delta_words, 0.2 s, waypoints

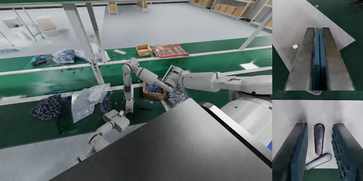R -63 675 460, 0 100 0, -1 0 100, 19. L -63 675 336, 51 47 72, 81 1 -58, 0. Base. Head -28 52. Camera 689, 0 78 63, 100 0 0

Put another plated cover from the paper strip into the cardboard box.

R right 0 tipaway 0 close 18 L right 0 tipaway 0 B500500500
